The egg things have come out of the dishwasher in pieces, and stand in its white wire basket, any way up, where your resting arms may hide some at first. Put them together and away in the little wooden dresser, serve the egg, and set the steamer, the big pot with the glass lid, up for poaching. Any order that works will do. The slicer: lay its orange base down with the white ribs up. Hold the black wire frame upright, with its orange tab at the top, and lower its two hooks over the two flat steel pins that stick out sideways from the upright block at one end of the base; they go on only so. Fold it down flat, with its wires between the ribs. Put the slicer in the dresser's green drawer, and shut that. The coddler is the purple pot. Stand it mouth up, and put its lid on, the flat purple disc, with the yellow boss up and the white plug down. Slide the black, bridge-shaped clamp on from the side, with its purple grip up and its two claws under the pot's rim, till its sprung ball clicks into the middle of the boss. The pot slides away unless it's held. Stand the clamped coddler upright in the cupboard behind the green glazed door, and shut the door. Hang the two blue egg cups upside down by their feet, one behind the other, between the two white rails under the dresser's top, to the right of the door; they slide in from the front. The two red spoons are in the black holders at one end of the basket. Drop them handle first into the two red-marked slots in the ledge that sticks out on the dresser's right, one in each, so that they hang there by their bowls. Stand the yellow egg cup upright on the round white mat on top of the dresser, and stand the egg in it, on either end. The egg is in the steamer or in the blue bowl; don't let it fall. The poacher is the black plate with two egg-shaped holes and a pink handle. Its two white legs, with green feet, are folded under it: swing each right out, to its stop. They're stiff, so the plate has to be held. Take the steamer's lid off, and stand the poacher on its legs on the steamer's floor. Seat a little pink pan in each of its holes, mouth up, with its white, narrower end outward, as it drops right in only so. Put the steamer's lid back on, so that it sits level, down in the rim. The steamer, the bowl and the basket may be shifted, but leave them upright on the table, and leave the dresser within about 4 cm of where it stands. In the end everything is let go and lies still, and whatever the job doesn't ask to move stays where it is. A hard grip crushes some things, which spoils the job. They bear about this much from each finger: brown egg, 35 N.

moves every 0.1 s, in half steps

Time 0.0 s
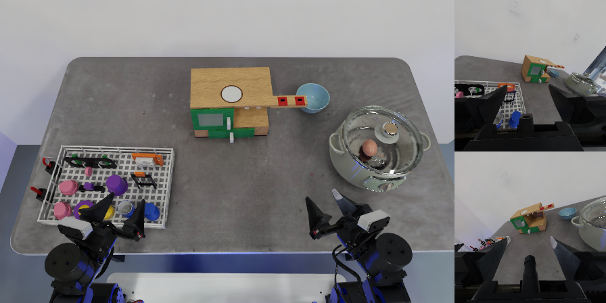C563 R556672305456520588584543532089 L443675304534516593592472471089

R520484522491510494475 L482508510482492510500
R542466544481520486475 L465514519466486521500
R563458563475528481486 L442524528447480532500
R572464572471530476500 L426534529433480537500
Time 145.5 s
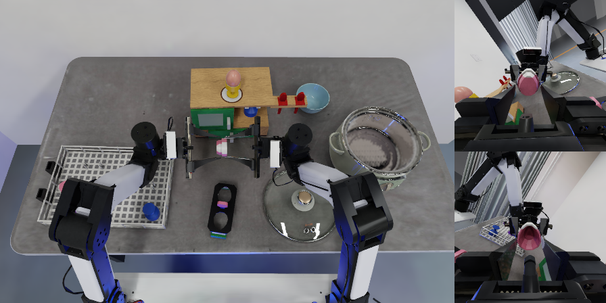C563 R500682342400498497499448585049 L498683342600499502502551414055

hold
L467500501
L432502503
R476500511497506495490 L412498538499486503500
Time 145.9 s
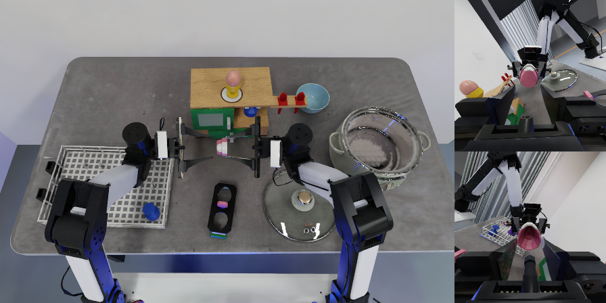C563 R500682343400498498499448586049 L490684344600500504504550414055

R453498523498512489490 L417494569497472507500
R430504526499518481490 L416500599494454512500
R425514522501518473490 L410508616490444517500
R430528512502516464490 L399516611487442523500
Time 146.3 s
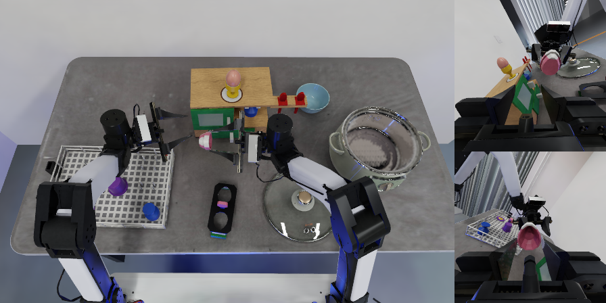C563 R487682347401510508502448585049 L473684362594509533525548416055

R437536500505512458490 L390522598488444528500
R448540480509506453490 L380530576484448533500
R457542466511502446490 L373532563482452537500
R473542450514494442490 L366536539480456541500
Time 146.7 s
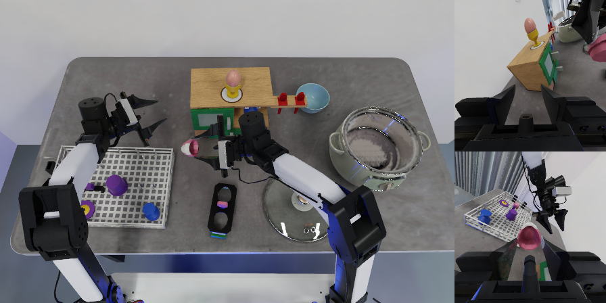C563 R477688343409539513489445583049 L450689377574532559543546422055

R485544440516488438490 L365542520476460543500
R505540426516480435490 L364550497472466544500
R518536417517474433490 L364550482470470545500
R539526405517464430490 L366558461465476544500
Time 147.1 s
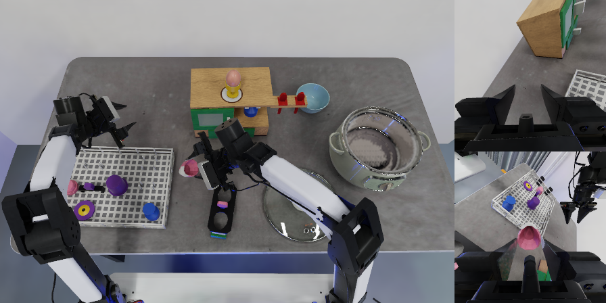C563 R477694330430571509457447573049 L424697377546560565548545425055

R552520399516458428490 L370562449462480543500
R569518399516450428490 L376562430458486541500
R576520402514446429490 L380556417455490541500
R571550417512440429490 L388544400450496537500
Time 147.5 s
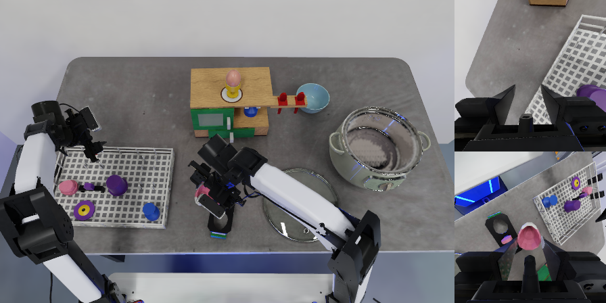C563 R488697312465594503419469549049 L401708363520585549545536418055

R560576432508438431490 L394538388448500534500
R545582452505446443490 L407528375444504529500
R537570465503454454490 L414518368442508525500
R521538481500472476490 L430506378448510519500
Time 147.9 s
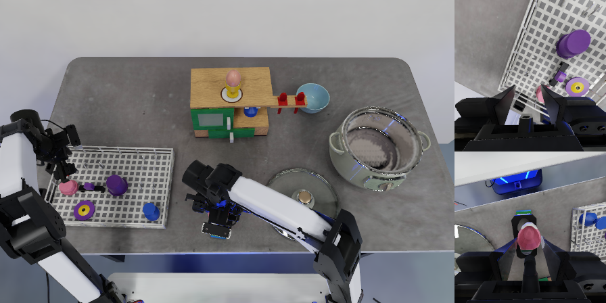C563 R495709304497600502402497521049 L382712341503599517540514409055

R512518489498488489490 L446500389455512512500
R504506492498496497490 L473498433473508504500
R503504493 L492500471487506499500
R503502493 L503500498
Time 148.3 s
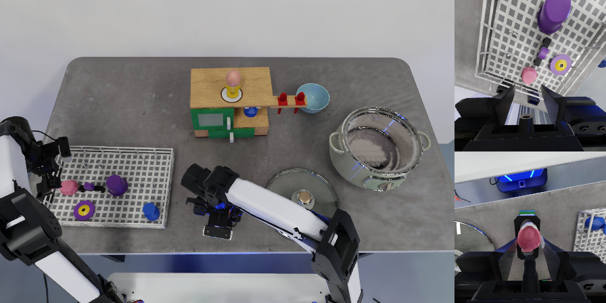C563 R496710304499600502402499518049 L377711330499600501536502407055

R503504493
R503504493 L504500499
R502502496 L504500499
R499500496
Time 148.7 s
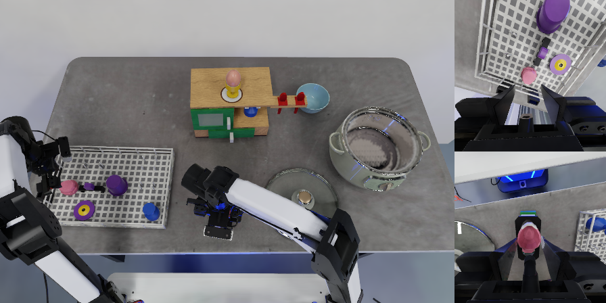C563 R496711304500600502402500518049 L377711330499600501535501406055

R499500496
hold
hold
hold
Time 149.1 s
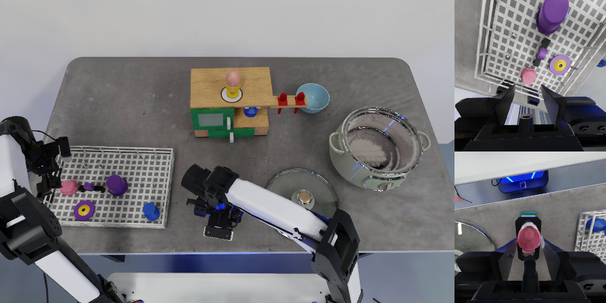C563 R496711303500600501402500517049 L377711330500600501535501406055

hold
R503514505498496501490 L502524499500514500500
R508528512498494501490 L502548499500528500500
R505534511 L501560502501536502500
R501530509 L499560506503538501500
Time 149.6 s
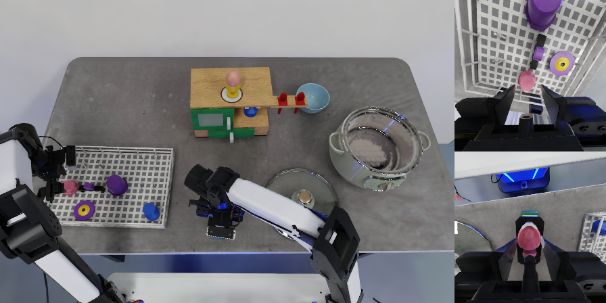C563 R497715304500600500401500515049 L378720329500600500520500402055

R498526504 L499548506503524501500
R497524502 L498536504501510502500
R498522501 L498518504
R499520503 L497508502
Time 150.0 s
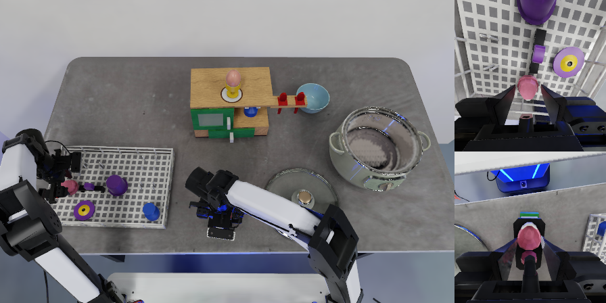C563 R497719304500600500401500515049 L378726330501600501512500401055

R499512503
R499506503
R499502503502500499514 L498500497501500502460
R501502504502500499513 L499500498501500502460
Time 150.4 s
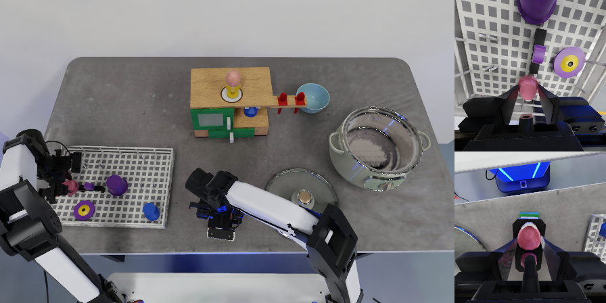C563 R497720304500600500401500515054 L378726330500600501512501401041

R502502503502500499511 L497498499501500502460
L497498499500500500461
L497498499500500500462
L497498499500500500461
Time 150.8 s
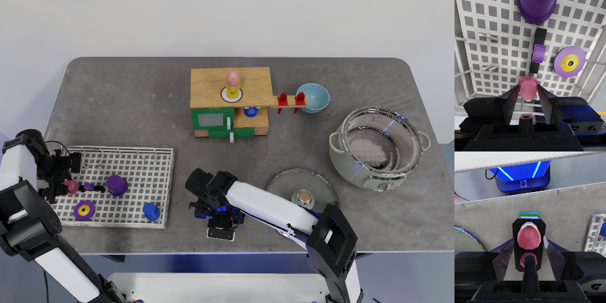C563 R497721304500600500401500515060 L378726330500600501512501401040

R501474502
R500448500
R494414509497504514500 L500488500
R490394517497510527500 L500478500
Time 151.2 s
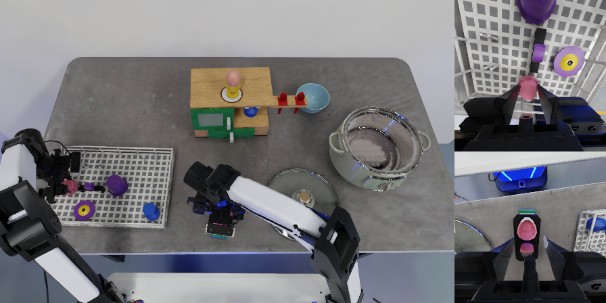C563 R496710306495600501401495516060 L378725330500600501512501401040

R474392540496514551500 L501440497
R463402555498518567500 L502404496
R441438584501514579500 L524416532515508497490
R426468604506510583500 L550452565529516492490
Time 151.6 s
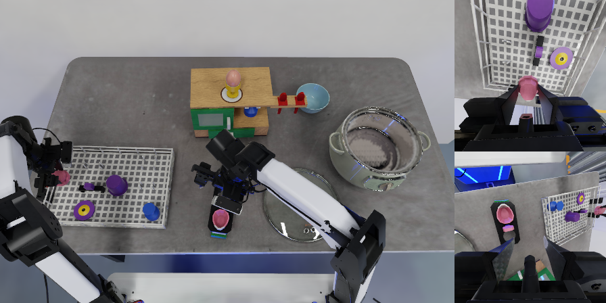C563 R489695319456590503414456526060 L379711334500600506510506401040

R437480616513502583500 L582480601544526487490
R450472617521498583500 L594484622555532484490
R479458607528492580500 L605474624559536484490
R499450593533488577500 L612468617561538482490
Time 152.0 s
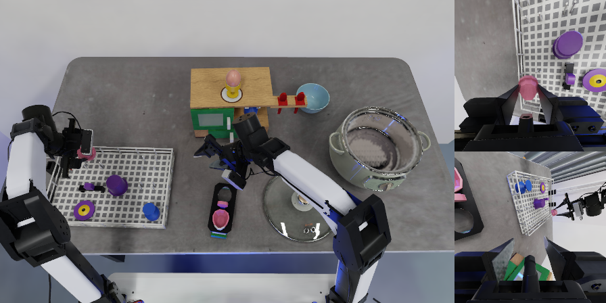C563 R484692340419557512445418518060 L397708354514593535492536407040

R527444571540484569500 L622454603561542482490
R544444553546482563500 L628446594560544481490
R566450525552476554500 L633436576560546481490
R579454506556474546500 L638430563558548479490
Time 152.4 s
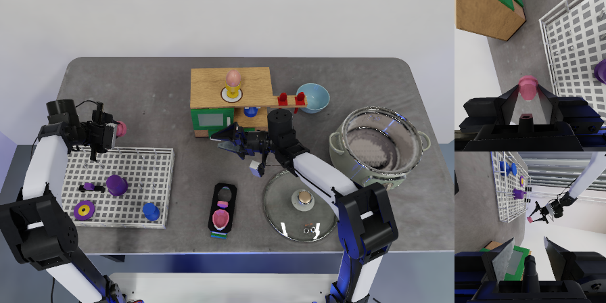C563 R495685349403520513479403489060 L421700369536573558475567430040

R591468481558472535500 L643422542558552479490
R596480460563472527500 L645418527557554480490
R575490458550476516500 L644416505557554480490
R554496463538482510500 L643414489555554481490
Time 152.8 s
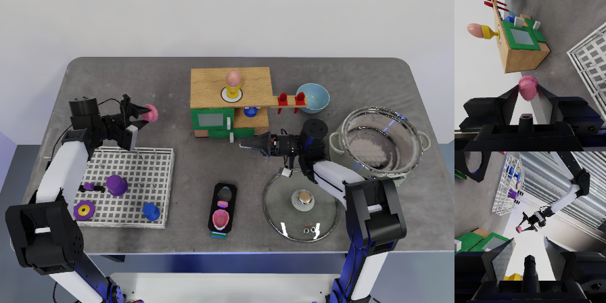C563 R511683344400502502498411455060 L447687372564547561467588466040

R524498479519492504500 L638414468554558480490
R508500490508496502500 L634414451554560480490
L626426435554560483490
L620436424552558484490
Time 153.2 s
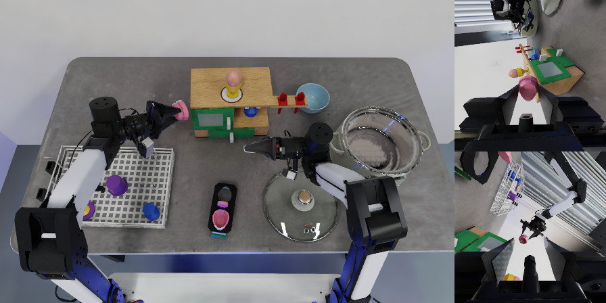C563 R513682342400501498500414449060 L472674363588521543473596507040

L612470423550556485490
L604500426549556486490
L593536431544550487490
L583558431540546487490
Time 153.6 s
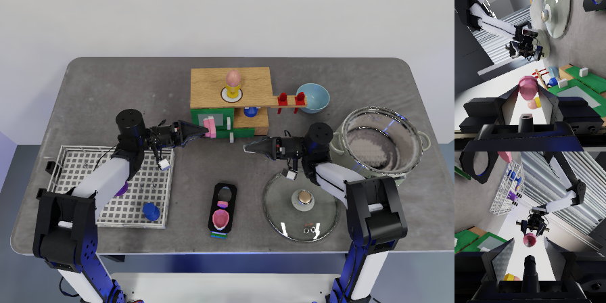C563 R513682341400501498500414449060 L491677349599505515490591539040

L558546443532534490490
L537528458523524494490
L515508480514510495490
L506504491506504498490
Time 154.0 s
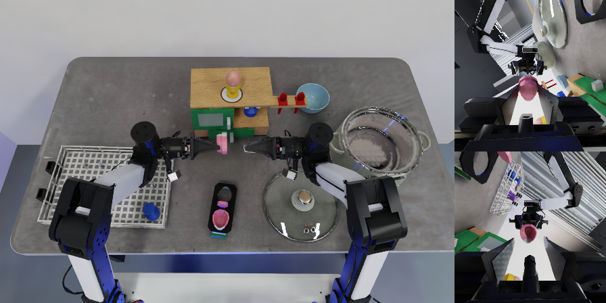C563 R513682342400501498500414450060 L497683343600501502499586551040

hold
hold
hold
hold
R476498504499498498500
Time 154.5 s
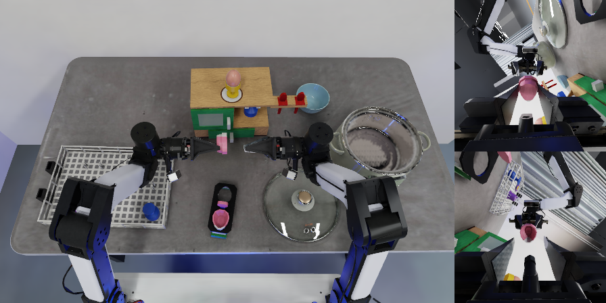C563 R513682342400501498500414450060 L497683343600500501499586552040

R450498508499496498500
R434498509499494498500
R434500509
R453498506
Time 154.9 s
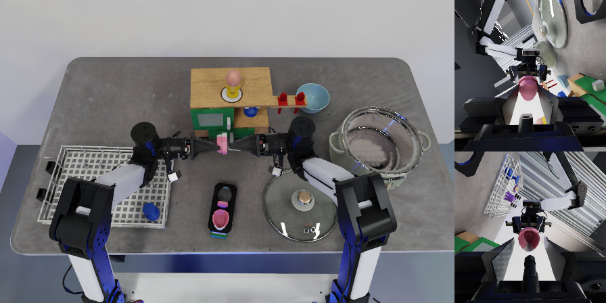C563 R502682343400501495501413451060 L498683342600500501499585552040

R469500504
R485500503
R495500503
R498498501502500499460
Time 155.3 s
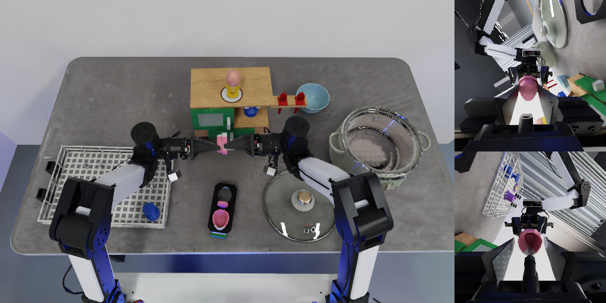C563 R499682343400502495501413451054 L498683342600500501499586552040

R498498501502498499460
R498500501502500499460
R498500501502500499460
R498500501500500500460
